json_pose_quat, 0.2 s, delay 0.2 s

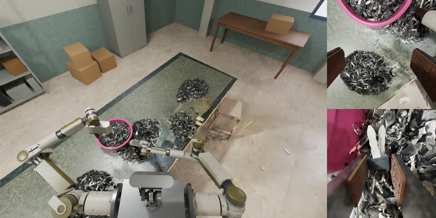R 510 201 67, 37 41 -84, 4 -91 -42, 27. L 415 374 372, 1 2 -100, -1 -100 -2, 84. Camera -97 -32 1324, 63 -1 -78, 1 -100 2
{"right": {"position": [0.510, 0.201, 0.067], "rotation": [0.216, -0.958, 0.022, -0.189], "gripper": 0.027}, "left": {"position": [0.415, 0.374, 0.372], "rotation": [0.011, -1.000, 0.005, -0.006], "gripper": 0.084}}

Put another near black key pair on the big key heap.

{"right": {"position": [0.510, 0.202, 0.064], "rotation": [0.215, -0.958, 0.020, -0.189], "gripper": 0.012}}
